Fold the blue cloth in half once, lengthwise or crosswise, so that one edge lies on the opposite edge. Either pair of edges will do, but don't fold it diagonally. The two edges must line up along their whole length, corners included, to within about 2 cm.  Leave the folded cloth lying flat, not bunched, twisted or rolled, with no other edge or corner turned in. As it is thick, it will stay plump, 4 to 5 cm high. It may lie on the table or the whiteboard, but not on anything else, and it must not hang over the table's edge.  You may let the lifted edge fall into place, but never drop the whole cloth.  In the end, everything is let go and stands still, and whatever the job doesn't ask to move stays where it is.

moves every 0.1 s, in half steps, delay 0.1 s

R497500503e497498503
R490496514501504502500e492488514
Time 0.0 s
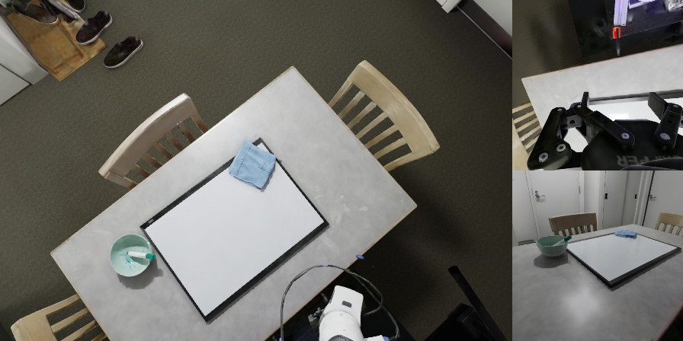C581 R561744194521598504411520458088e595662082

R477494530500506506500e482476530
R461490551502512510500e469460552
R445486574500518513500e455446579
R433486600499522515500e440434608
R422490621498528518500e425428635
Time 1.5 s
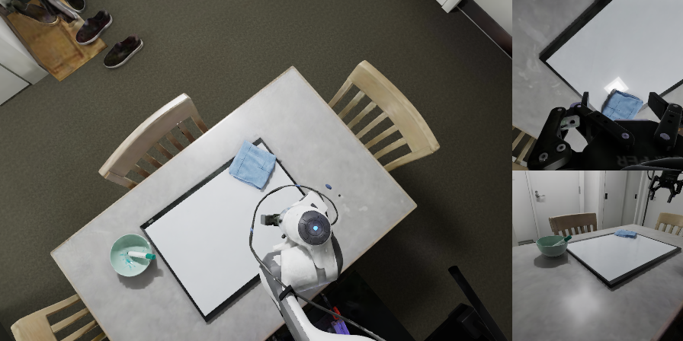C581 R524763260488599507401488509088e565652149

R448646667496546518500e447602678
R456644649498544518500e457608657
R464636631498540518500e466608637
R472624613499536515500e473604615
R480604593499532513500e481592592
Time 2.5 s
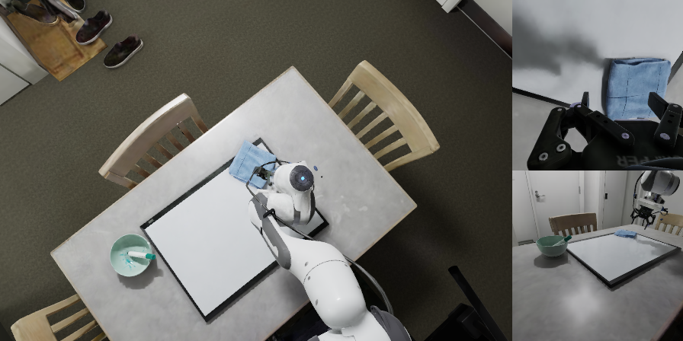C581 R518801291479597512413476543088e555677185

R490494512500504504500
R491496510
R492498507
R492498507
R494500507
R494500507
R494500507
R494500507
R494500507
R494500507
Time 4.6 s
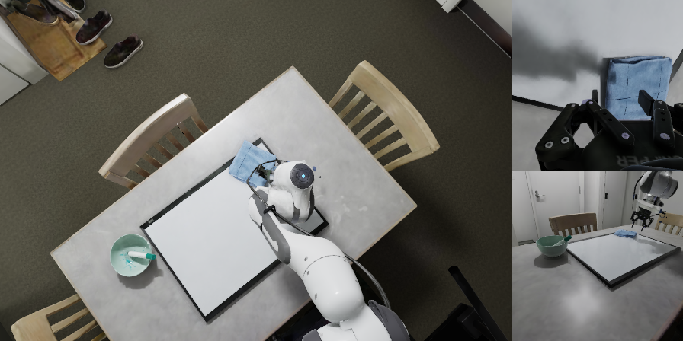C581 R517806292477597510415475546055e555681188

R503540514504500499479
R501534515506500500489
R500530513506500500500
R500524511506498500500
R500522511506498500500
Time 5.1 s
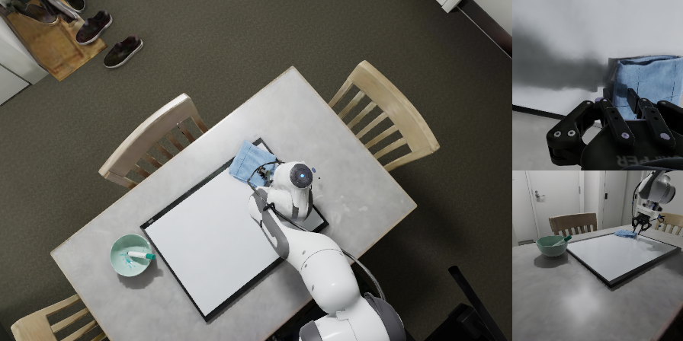C581 R518813292478597510415476547033e554684190

R502520510506498500500
R502516510506498500500
R501514508506496500500
R501516508504496500500
R500516506504496500500
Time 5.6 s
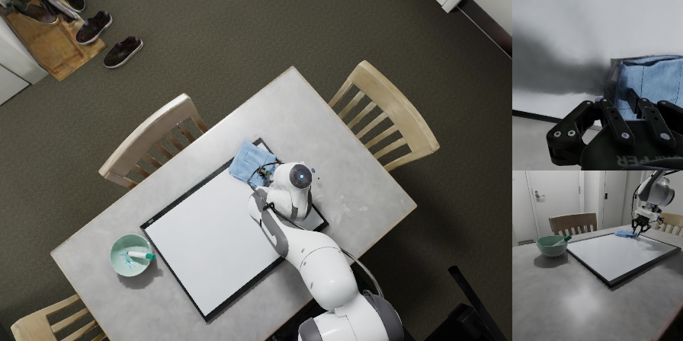C581 R517814293477597511416475548033e554686191

R502514506504496499500
R502514506506496498466
R501514504506496498466
R503514503506496498470
R505516502504496499480
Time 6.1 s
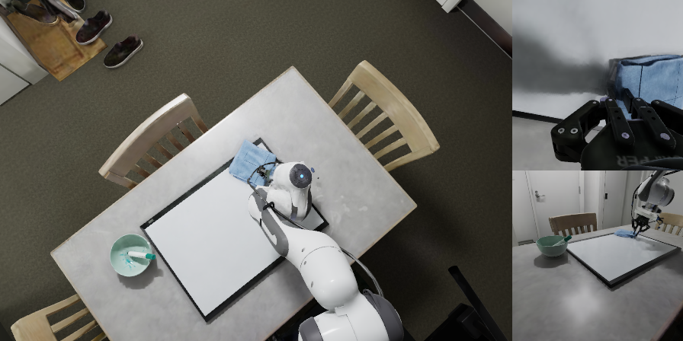C581 R517814294477597511416474548010e554686192

R504516500504496499490
R505514502504496499491
R505514502504496499491
R505514502504496499491
R505514502504496499491
R505514502504496499491
R504512500504496499491
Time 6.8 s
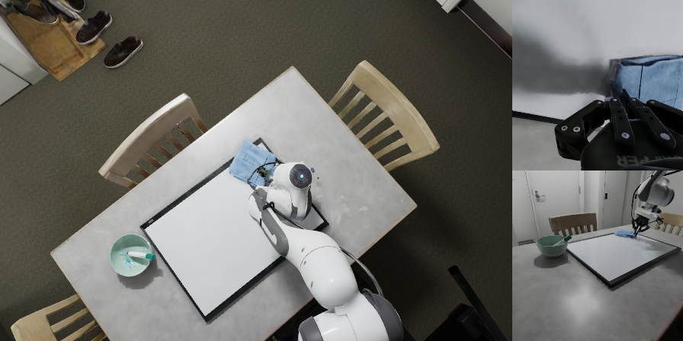C581 R517815294477597511416474547009e554686192

R504512500
R504510499
R504508499
R504508499
R504508499
R504508499
R504508499
R503508497
R503508497
R503508497
R503508497
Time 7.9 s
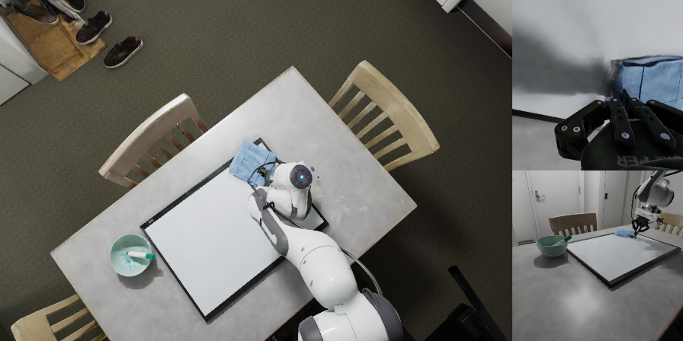C581 R517815294477596512415474546009e554686191

R503508497
R503508497
R517488477498500494491
R529468457496500491491
R541450438493500488491
R553430418492500484491
R558418403490500480491
R559410395488500479491
R556406389486502480490
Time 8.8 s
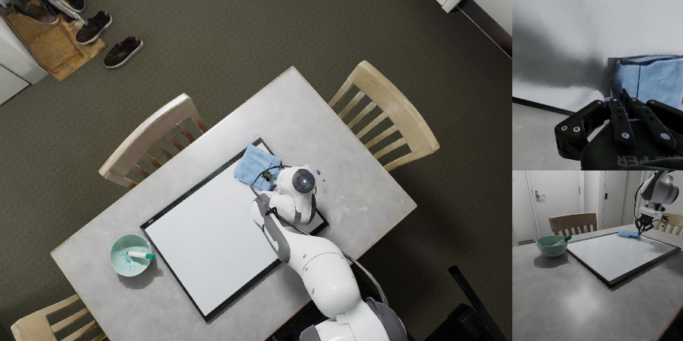C581 R524810287483598510413481545009e554679186

R556406387486502480491
R558408386484504474491
R559410386482504468491
R532422415478506464491
R505432445477506462491
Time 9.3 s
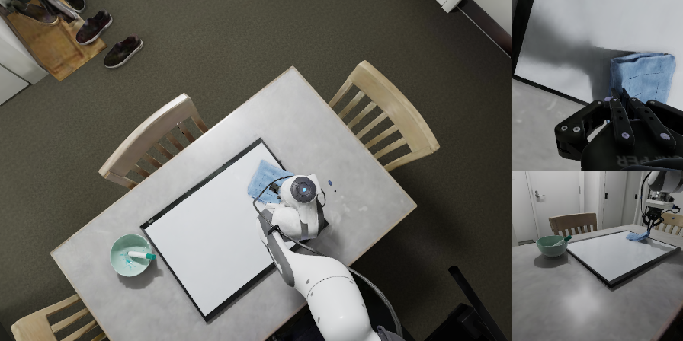C581 R533799273498600501411498545009e553670177

R471450479478506459491
R452466509479506457490
R440488533481506456491
R437510549483506455491
R459512545488506464491
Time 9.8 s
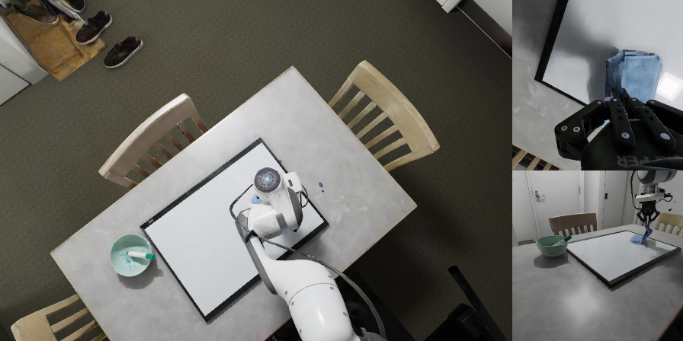C581 R522795270519597487413522543009e545674178

R466520547492504469490
R474518544494504472491
R478510543495506474491
R486496535498506477491
R486494531501506480491
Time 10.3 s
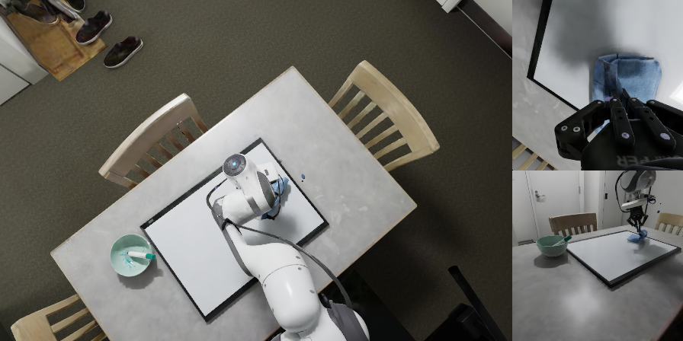C581 R515804275529594481416535541009e537689186

R490492525502504482491
R493490522503504484491
R494488519503504486491
R498486518503506486491
R499484515501506487491
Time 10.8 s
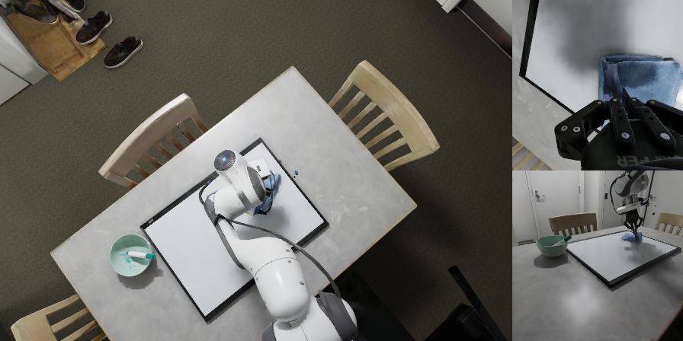C581 R512808278532593480417538540009e534698189

R499482513501506487491
R499484513501506487491
R500480513502506489491
R502476512504506488491
R505472509505506490491
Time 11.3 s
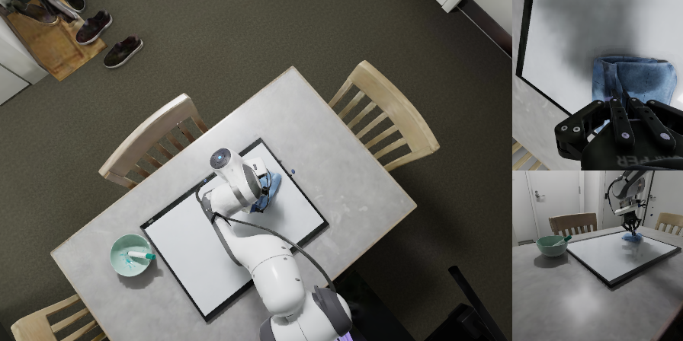C581 R510810279534592479417540540009e533703191

R507468508505506490491
R508468505503506490491
R508468505503506490491
R510468505503506490491
R510468505503506490491
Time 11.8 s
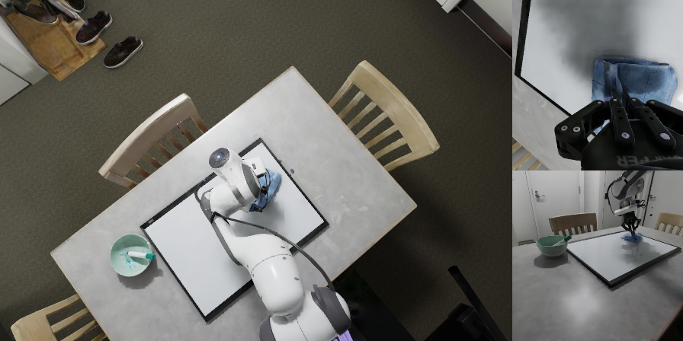C581 R510811279534592479418540540009e533704191

R510468505503506490491
R510468505503506490491
R510468505503506490491
R510468505505506490491
R510468505505506490491
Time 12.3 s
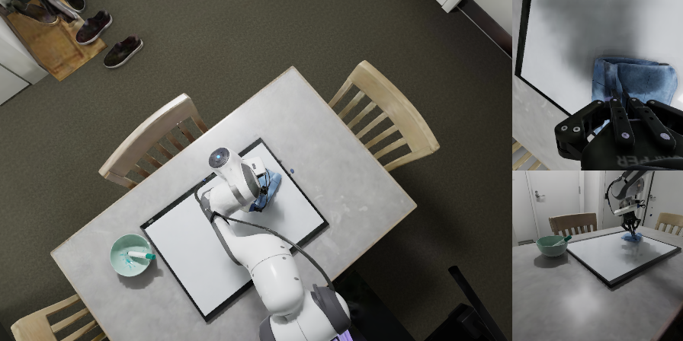C581 R510811279534592479418540540009e533703191

R510468505505506490491
R523440498506504493491
R535414491507504495491
R556396479510504503491
R572384464512504508491
R587390448515504516491
R590404434515502522491
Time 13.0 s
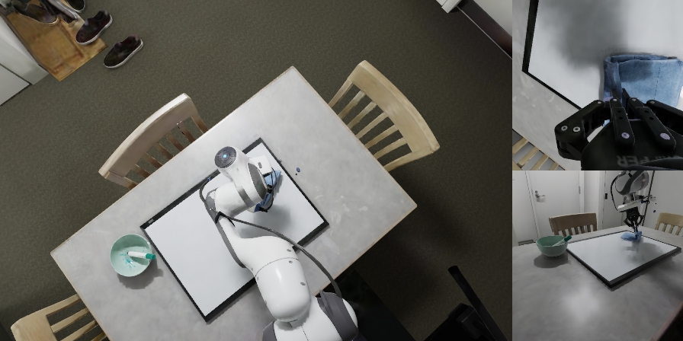C581 R516801281531594484417535544009e537693187

R576424431512502519491
R571442426510502522491
R557456429510500522491
R548464435510500522491
R542466441508502521491
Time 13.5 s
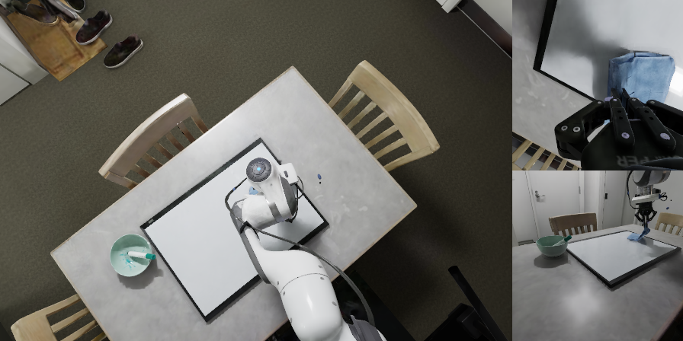C581 R528796275519598491414521546009e545675179

R533468447508502521491
R525468454507502519491
R521470458508500516491
R517472461508500516491
R516472462508500516491
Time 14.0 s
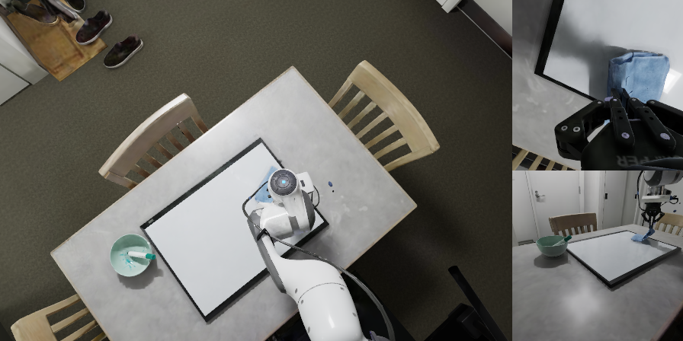C581 R533796272509599496412510547009e551668175

R516472464506502517491
R513472467505502513491
R508470471504500509491
R503470473502500506491
R497470475
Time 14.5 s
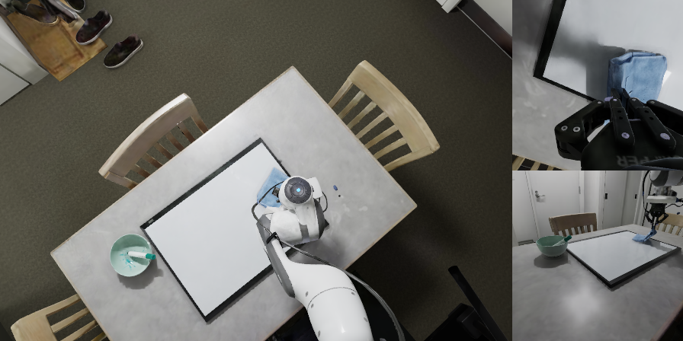C581 R536796270504600499412504547009e554666173

R496470478
R499470479
R499472481
R501472480
R501472480
R501472480
R501472480
R499472481
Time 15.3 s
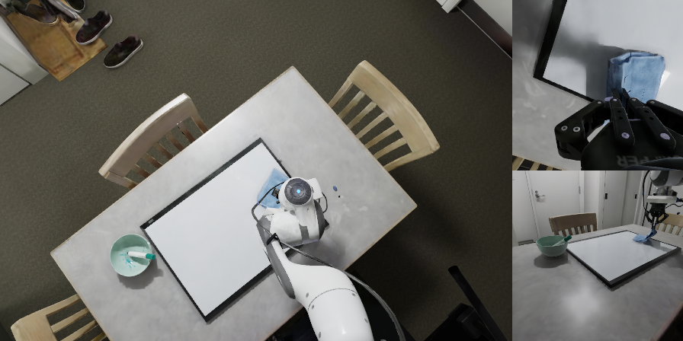C581 R535796269503600499412504547009e554665172

R500472483
R500478487
R501484491
R500490494
R500492496
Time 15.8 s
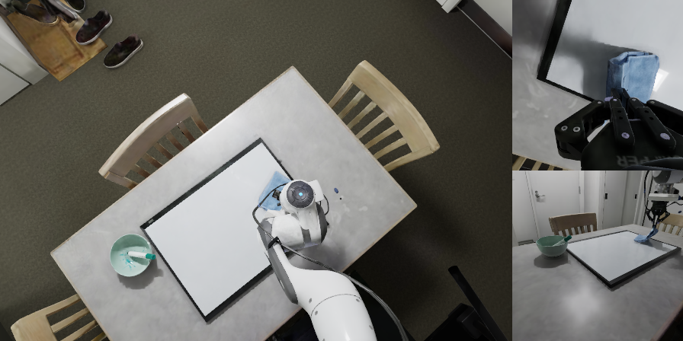C581 R535793268502600499412503547009e555663170

R499492496
R499492496
R499490496
R499490498
R499490498
R499490498
R499490498
R499490498
R499492498
R500494496
R500496496
R500500496
